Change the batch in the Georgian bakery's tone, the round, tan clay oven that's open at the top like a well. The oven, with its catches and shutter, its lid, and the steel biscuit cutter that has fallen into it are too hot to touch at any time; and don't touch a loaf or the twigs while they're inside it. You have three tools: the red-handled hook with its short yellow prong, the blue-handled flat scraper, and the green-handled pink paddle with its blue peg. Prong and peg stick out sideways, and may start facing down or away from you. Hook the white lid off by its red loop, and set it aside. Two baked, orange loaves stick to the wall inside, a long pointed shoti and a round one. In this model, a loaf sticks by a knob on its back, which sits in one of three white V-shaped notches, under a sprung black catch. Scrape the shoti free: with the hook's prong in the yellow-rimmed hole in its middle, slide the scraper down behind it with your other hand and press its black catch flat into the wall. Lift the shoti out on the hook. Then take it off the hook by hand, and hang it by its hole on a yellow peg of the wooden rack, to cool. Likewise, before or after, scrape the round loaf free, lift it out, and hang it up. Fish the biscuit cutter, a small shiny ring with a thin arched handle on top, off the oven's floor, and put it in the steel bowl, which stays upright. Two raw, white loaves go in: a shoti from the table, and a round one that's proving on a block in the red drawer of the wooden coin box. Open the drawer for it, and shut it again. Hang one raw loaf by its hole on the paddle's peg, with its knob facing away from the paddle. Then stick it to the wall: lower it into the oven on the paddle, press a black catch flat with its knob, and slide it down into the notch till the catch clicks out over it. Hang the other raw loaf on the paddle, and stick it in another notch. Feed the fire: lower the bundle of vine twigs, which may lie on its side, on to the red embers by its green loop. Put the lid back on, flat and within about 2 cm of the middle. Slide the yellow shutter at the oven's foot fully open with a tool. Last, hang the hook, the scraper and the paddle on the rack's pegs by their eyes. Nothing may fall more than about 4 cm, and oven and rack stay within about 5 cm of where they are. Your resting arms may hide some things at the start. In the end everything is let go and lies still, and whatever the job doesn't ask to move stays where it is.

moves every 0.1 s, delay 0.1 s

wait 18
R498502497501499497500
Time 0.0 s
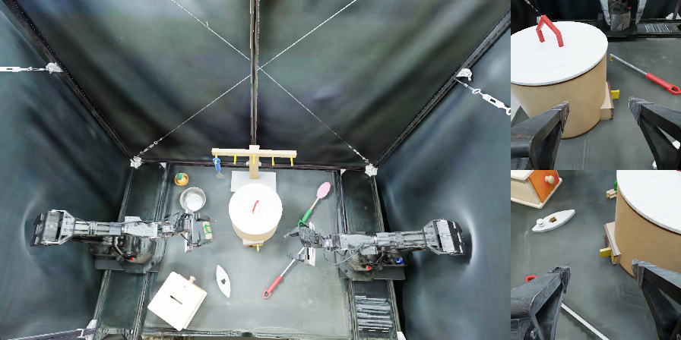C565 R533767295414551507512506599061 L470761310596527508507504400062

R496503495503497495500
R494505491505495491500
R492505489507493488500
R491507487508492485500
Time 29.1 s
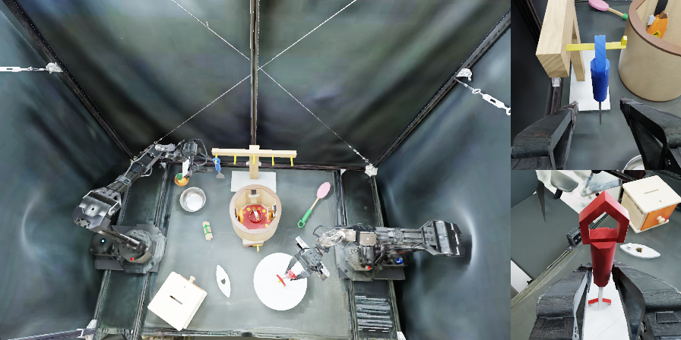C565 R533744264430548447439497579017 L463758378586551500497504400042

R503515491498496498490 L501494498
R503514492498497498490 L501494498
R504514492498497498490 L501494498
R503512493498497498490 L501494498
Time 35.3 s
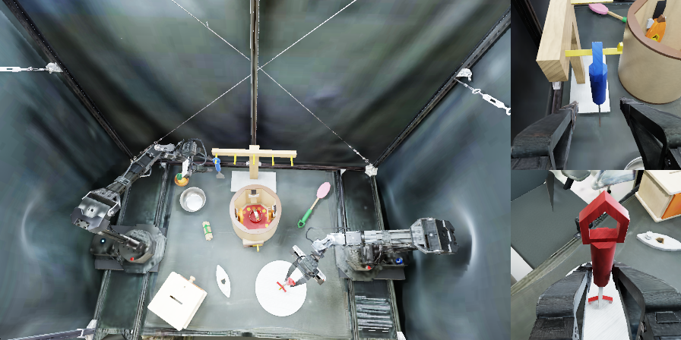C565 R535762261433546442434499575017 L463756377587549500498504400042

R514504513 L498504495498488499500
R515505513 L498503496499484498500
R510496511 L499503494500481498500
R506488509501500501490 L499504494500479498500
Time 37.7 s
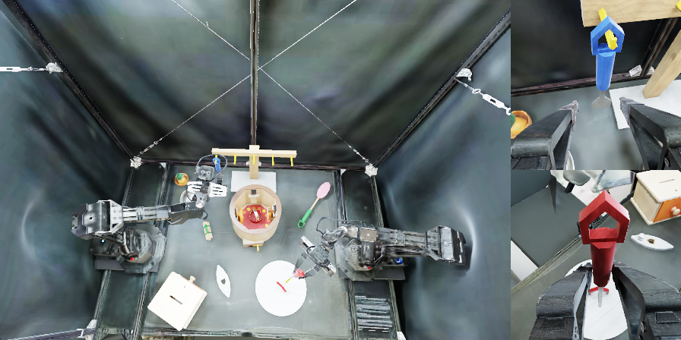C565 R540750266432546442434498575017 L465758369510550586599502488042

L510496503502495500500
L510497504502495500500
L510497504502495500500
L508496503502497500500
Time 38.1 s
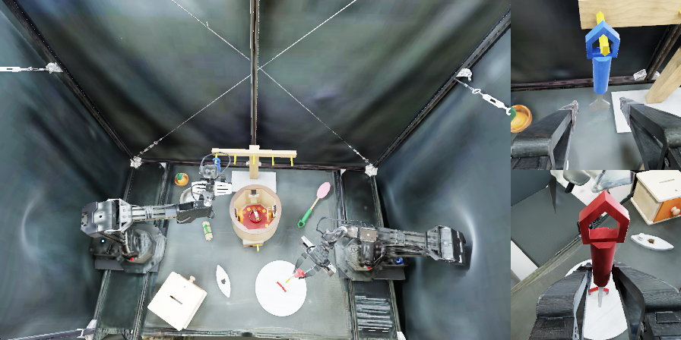C565 R540750266432546442434498575017 L467758370503551586600502495042

L506496502
L503496502
L501497502
L501497502
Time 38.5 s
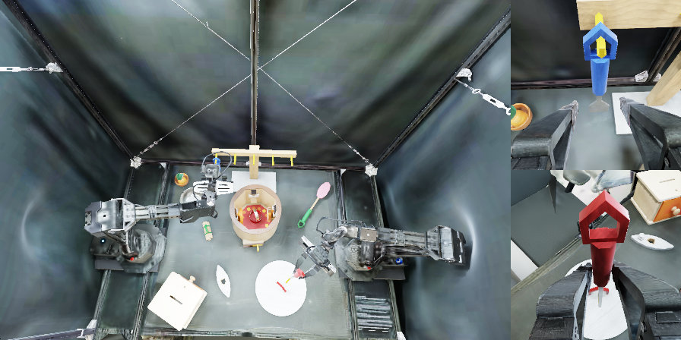C565 R541751266433546442434498575017 L467758370502551586600502497042

L502497502
L501497502
L501496502
L501497502
L501496502
L501496502
L501496502
L501496502
L500496502
L501497501
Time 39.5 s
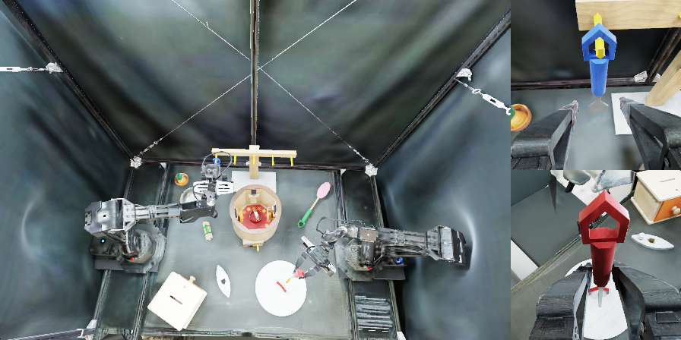C565 R541751266433546442434498575017 L467758370502550587600502496042

hold
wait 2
L502500505
L503502509502501501500
L503504514
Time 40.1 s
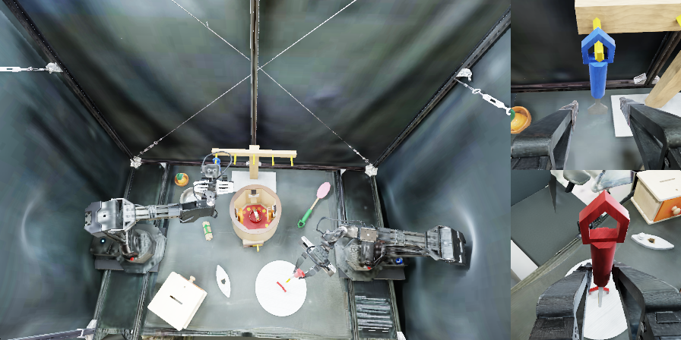C565 R541751266433546442434498575017 L468758371503549587600502495042

L502505516
L500507517
L501507517
L502506517501500499500
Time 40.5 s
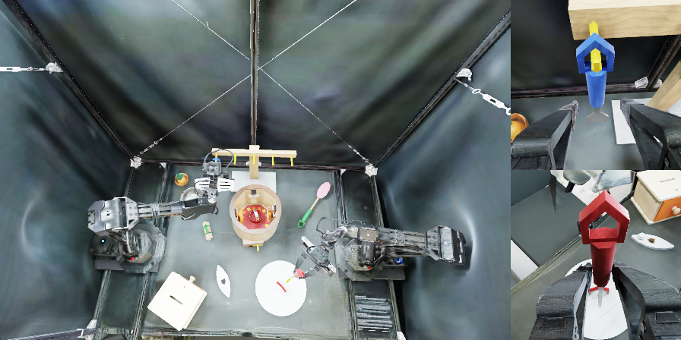C565 R541751266433546442434498575017 L468760376503548588600503495042

L503505517
L502502512
L502501507
L501500503
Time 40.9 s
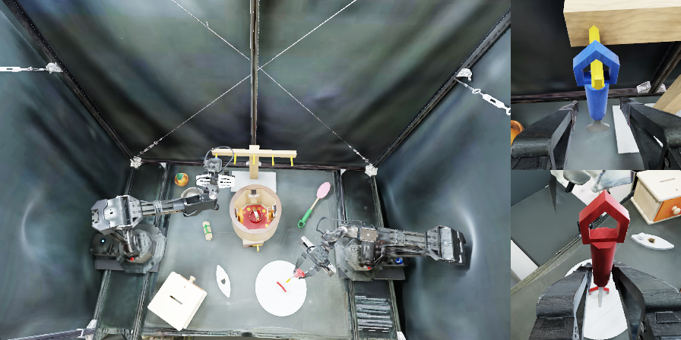C565 R541751266433546442434498575017 L469762379503548588600503495042

L500501501499499499500
L499501501499499499460
L499501501500499499460
L499500502500500500472
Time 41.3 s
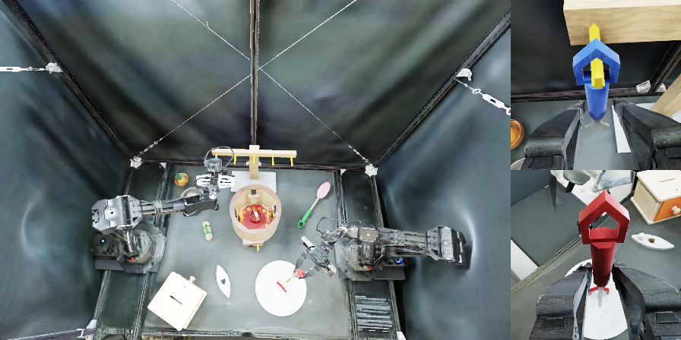C565 R541751266433546442434498575017 L469762379503548588600502495018

L500499502500500500483
L499500501500500500483
L499500501500500500483
L499493502
L498487502501499499490
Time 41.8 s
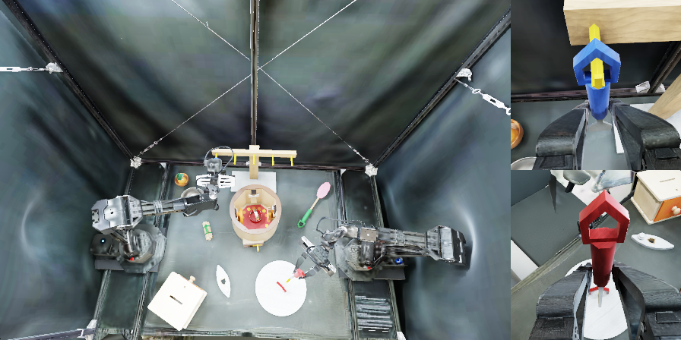C565 R541751266433546442434498575017 L469762379503548587600502495017

L499484502
L500485502
L501490502
L501493502
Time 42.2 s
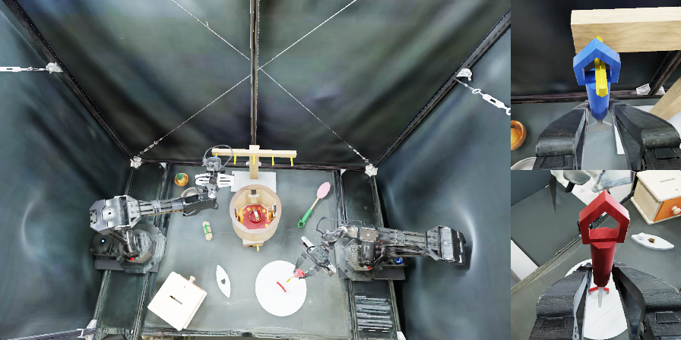C565 R541751266433546442434498575017 L468759379503548588600502496017

L502497502500500499490
L502500501500500500490
L501501501
L501501501
L501501502
L501501502
L501501502
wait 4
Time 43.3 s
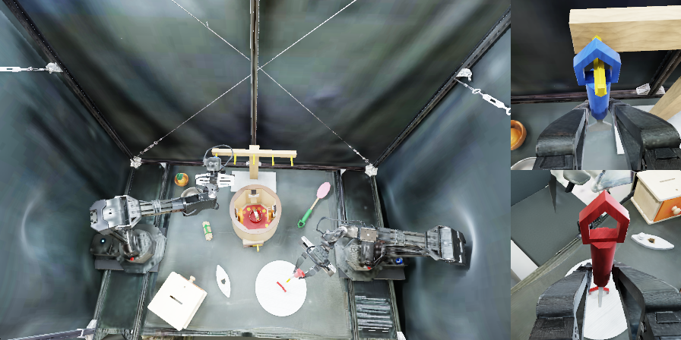C565 R541751266433546442434498575017 L468760379503548588600502496017

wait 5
R493493507500503501490 L499500495
R486485515500506502490 L498499490
R480476522500509503490 L498499489
R478470526499510503490 L499500487
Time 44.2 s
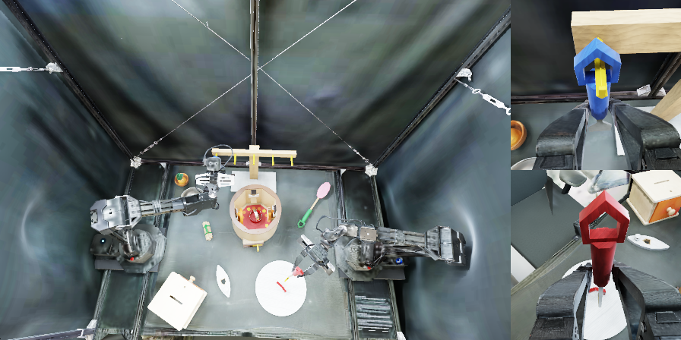C565 R538748269429545446438498579017 L468759379502547588600502497017

R480472524500509503490 L499501487
R481471524500509503490 L499501488
R480469524499509503490 L499501488
R479468526499510504490 L499501488
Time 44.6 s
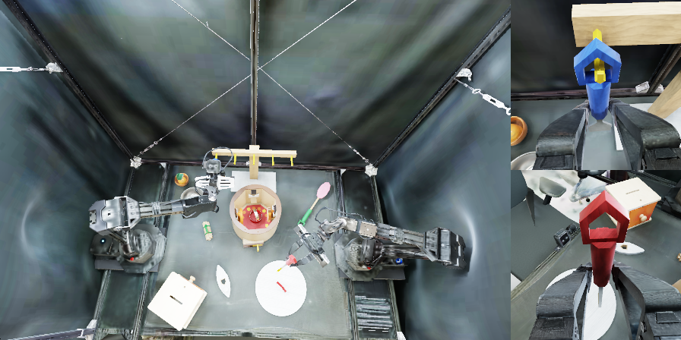C565 R531738277423543453447497585017 L468759376502547588600502497017

R479467528499510504490 L499501488
R480466528499510504490 L499501488
R481465528499510504490 L499500488
R482465528499510505490 L499501487
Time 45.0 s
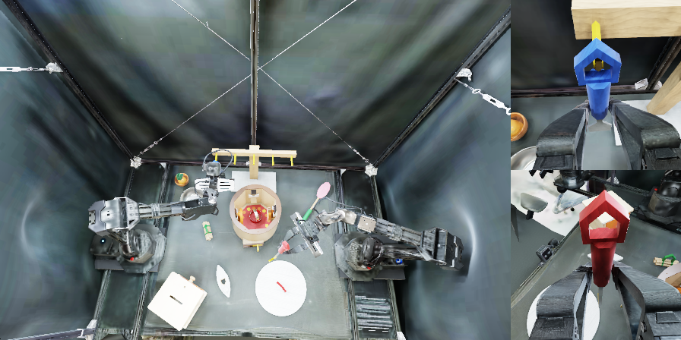C565 R525728286417540461457497590017 L468759374502547588600502497017

R483465528499510505490 L499500487
R484465528499510505490 L498500487
R483468531498511505490 L500493486
R482472534497512505490 L502486485500501500490
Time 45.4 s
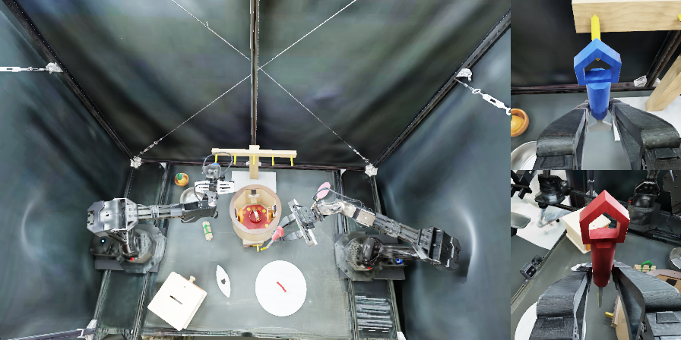C565 R519719296411535470467497594017 L468759371502548588600502497017

R484475533497512504490 L504483485500502499490
R486481536498511504490 L504481486
R488486540499510504490 L502481487
R490490539500510503490 L501483489
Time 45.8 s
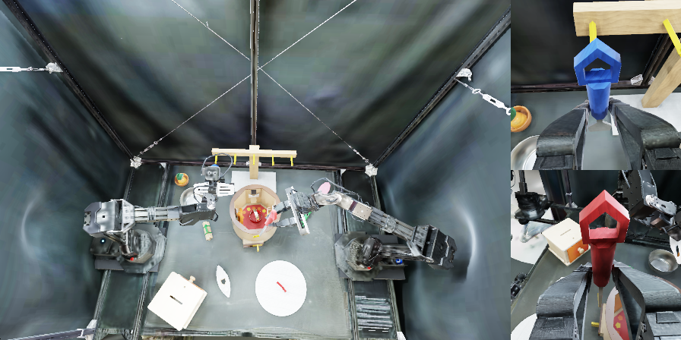C565 R514714307407532481479499598017 L468753367503548588600501496017

R492490540500509503490 L501489492
R493491541501508503490 L502494494
R494492542501508503490 L502497496
R495492541501508503490 L500500496
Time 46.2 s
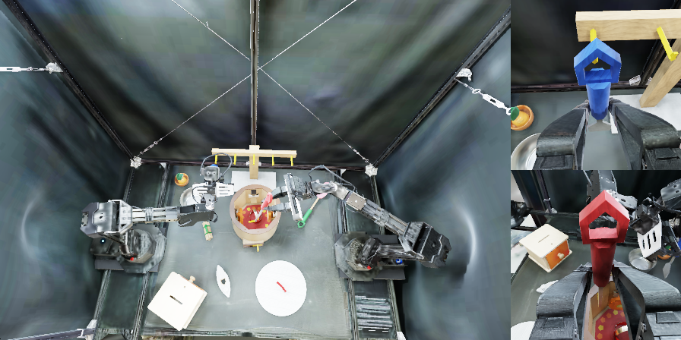C565 R511714321405530490489499599017 L468751366503548588600501496017

R494492539501508502490 L499503497500500501490
R497506527500505501490 L499502497
R499519516500503500490 L499503497
R500532507 L500503497
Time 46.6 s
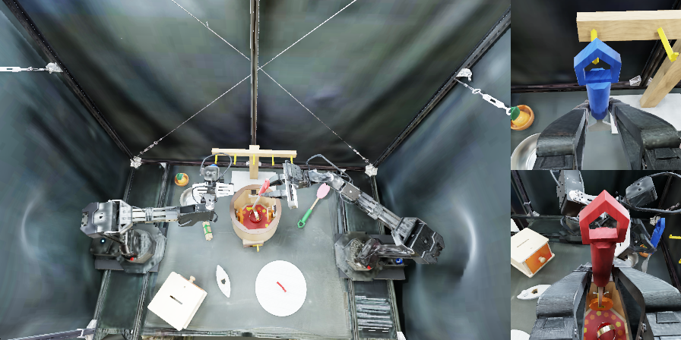C565 R510716331405530495495499600017 L468751366502548588600501497017

R500539503 L500503497
R501528502 L500503497
R501528501 L500503497
R501531501 L500502497
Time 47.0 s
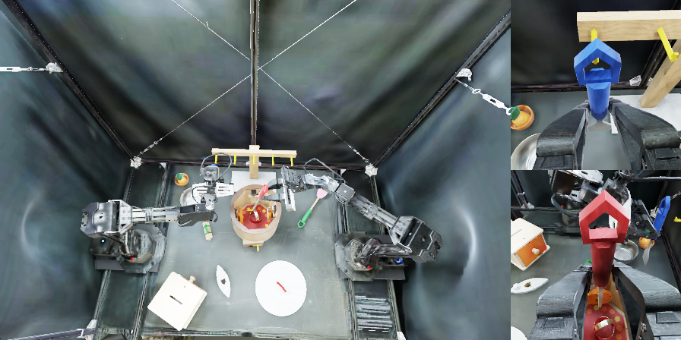C565 R510728332405531496495499600017 L468751366502548588600501497017

R501526501 L500503497
R501523500 L500503497
R501521500 L500502497
R501517500 L500503497
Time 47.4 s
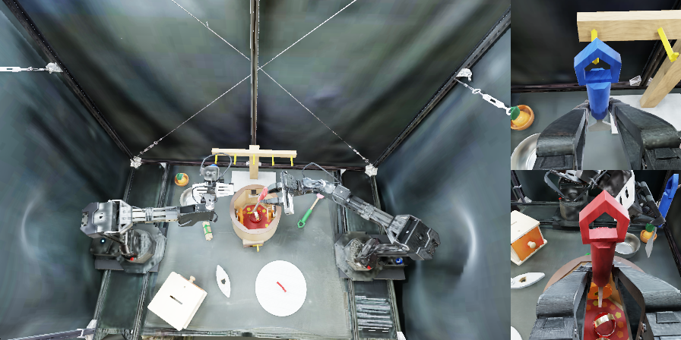C565 R510738332405531496495499600017 L468751366502548588600501497017

R501514499 L500503497
R501513499 L500502497
R501510499 L500503497
R500509497 L500503497
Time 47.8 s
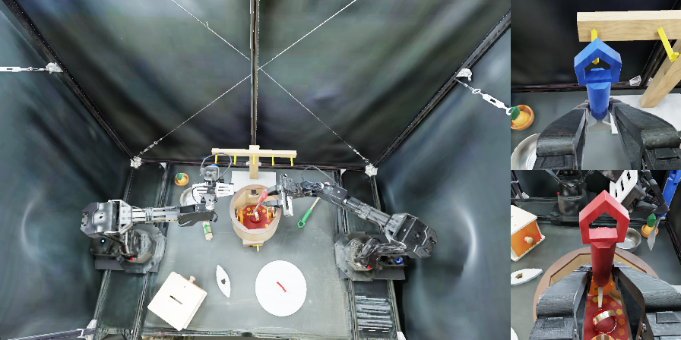C565 R510743332405531496496499600017 L468751366502548588600501497017

R500507495 L500503497
R500507495500499500490 L500502497
R499506493 L500503497
R500503495 L500502497
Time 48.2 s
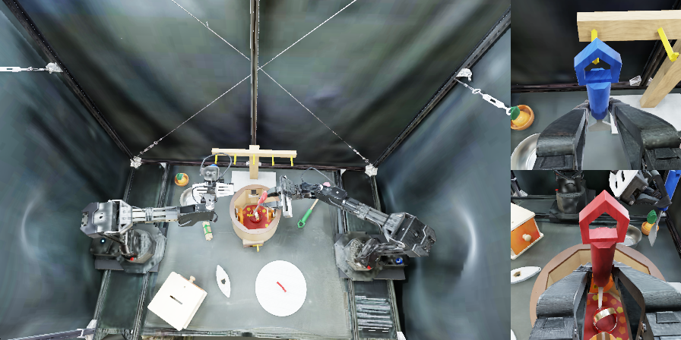C565 R510746332405531497496499600017 L468751366502548588600501497017

R500500495 L500502497
R501499497 L500502497
R500497499 L500502497
R500496501 L500502497
R500496501 L500502498
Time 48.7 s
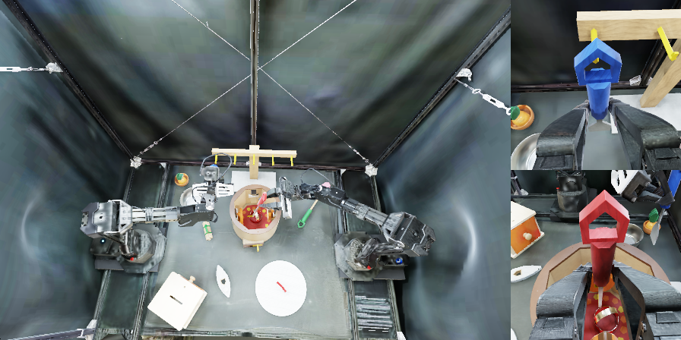C565 R510747332405531496496499600017 L468752366502548588600501496017

R500495500
R500493500
R500493500
R500494501
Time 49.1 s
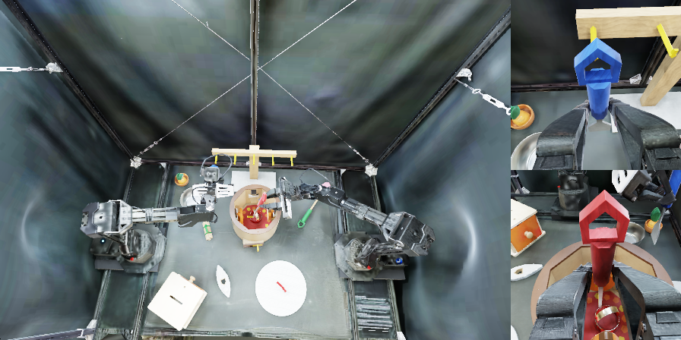C565 R510747331405532495495500600017 L468752366503548588600502496017

R500494501
R500494501
R500494501
R500494501
R500494501
R500494501
R501495501
R501496500
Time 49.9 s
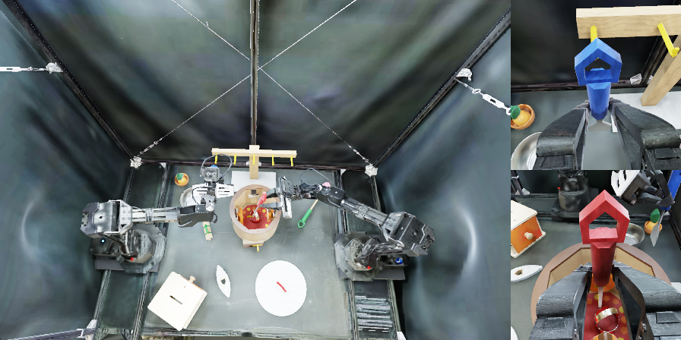C565 R509747331405531496495499600017 L468752365502548588600502496017

R501497500
R500498500
R500498500
R500498500
hold
R500498500
R500498500
R500498500
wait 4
R496499500500500501490
R493499501
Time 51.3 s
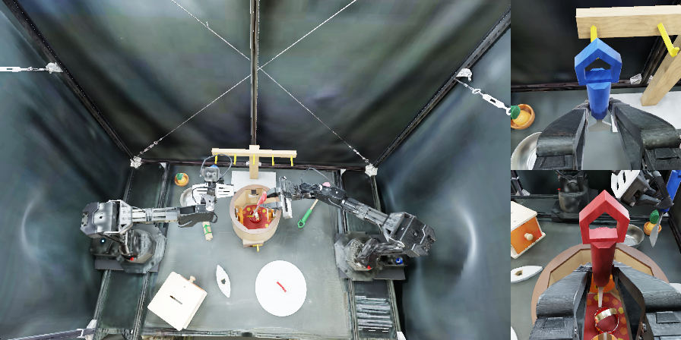C565 R509746332405530496495499600017 L468752365502548588600502496017

R492500501501500501490
R491504500
R491506499500499501490
R493506498
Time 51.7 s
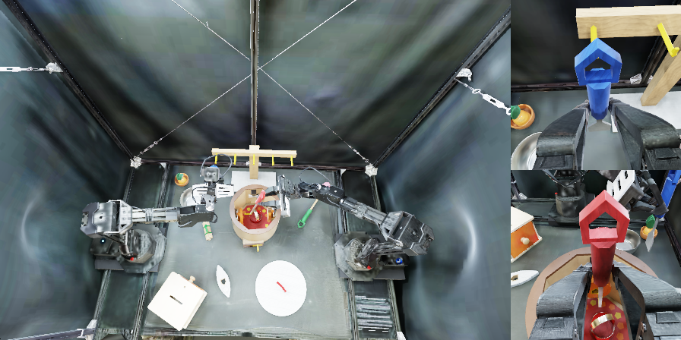C565 R507745333404528497496497600017 L468752365502548588600502496017

R496506498
R498505497
R500507496498499498490
R501508496
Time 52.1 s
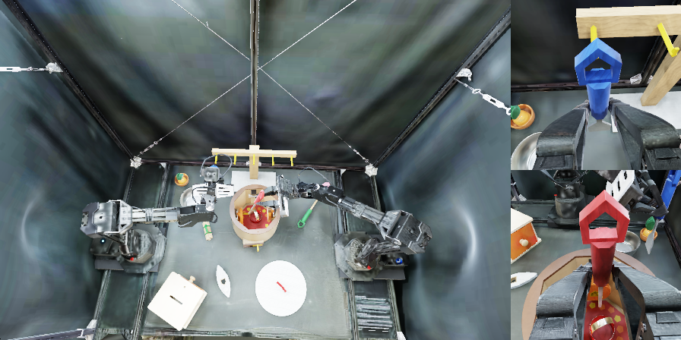C565 R507745333404528497496498600017 L468752365502548588600502496017

R501509497
R501508497
R500508496
R500508496
R500508496
R500508496
R500508497
R501508498
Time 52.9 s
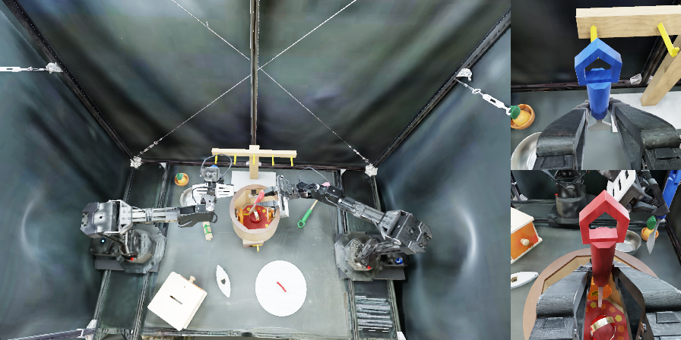C565 R507746333404528496496498600017 L468752365502548588600502496017

R501506498
R500504498
R500504497
R500504498
R500504498
R500504498
R500504498
R500504498
R500502498
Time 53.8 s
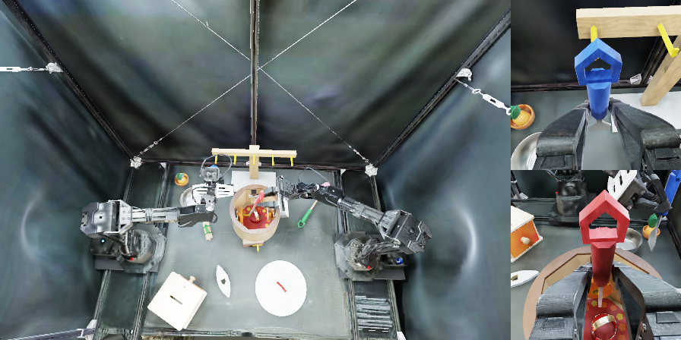C565 R507747333404529496495499600017 L468752365503548588600502496017

R500502499
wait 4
R497499499 L505497496502503498490
R493497498 L510494493504506497490
R491496498 L518486490507511495490
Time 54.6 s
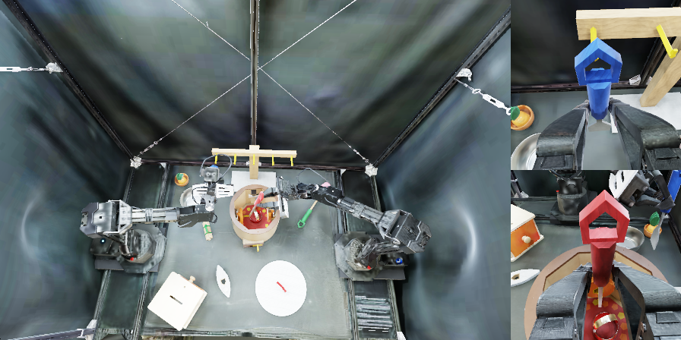C565 R506748332405530496495500600017 L469751365505546589600500494017

R490494500 L523479490509514493490
R490493501 L524473495511516491490
R489492500 L523470499511517491490
R489492500 L524473500510519493490
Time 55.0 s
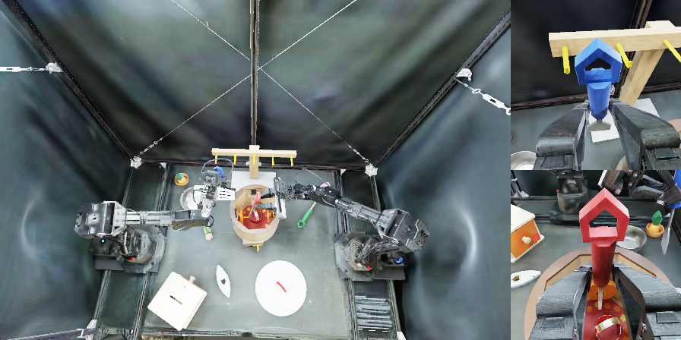C565 R504748331405531496495500600017 L477742363526534591597492476017

R489492500 L524477499509519494490
R489492500 L523483498509520495490
R489492499 L522486498509520495490
R492493500 L519488497508520495490
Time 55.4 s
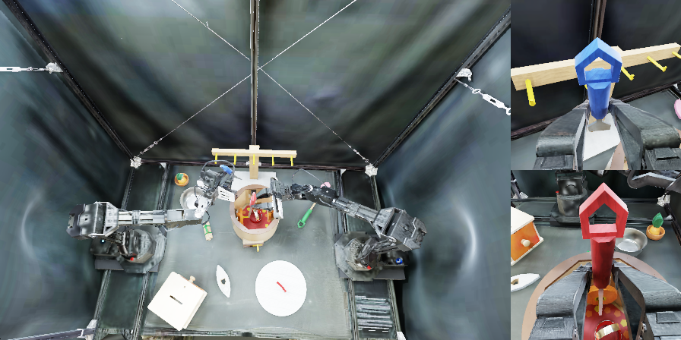C565 R501748331405531496495500600017 L486734361550521584587487452017

R495493500 L516489496508520495490
R498494501 L511492495507518496490
R499497500 L508495494507517498490
R499497500 L505499492505516501490
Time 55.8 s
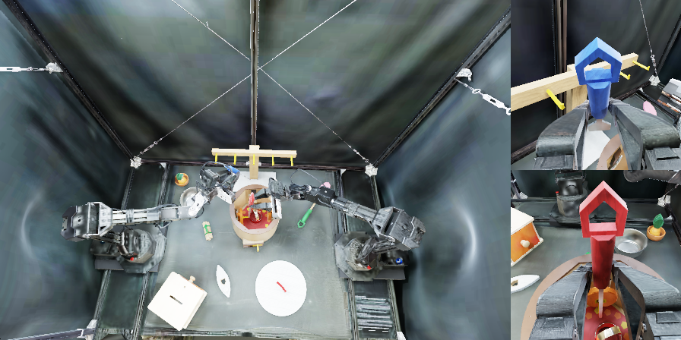C565 R500747331405530496495500600017 L491730358569510571572486432017

R499497500 L503501491503515503490
R500497500 L499504491501515505490
R500497500 L497506491500515507490
R500497500 L495501490501516509490
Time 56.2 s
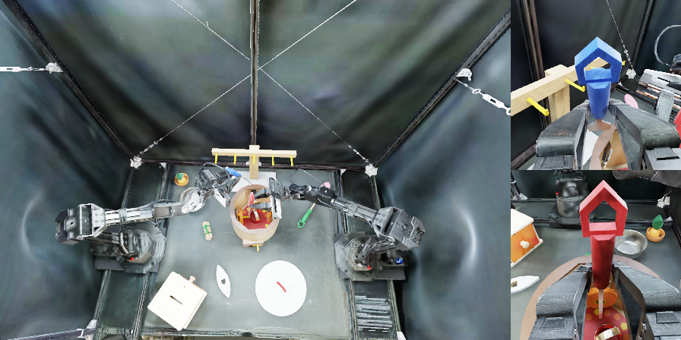C565 R500747331405530496495500600017 L492730354582511557557491419017

R500497500 L494494489501517511490
R500497500 L494491486500518512490
R500497500 L496489483500518512490
R500497500 L499488481499517512490
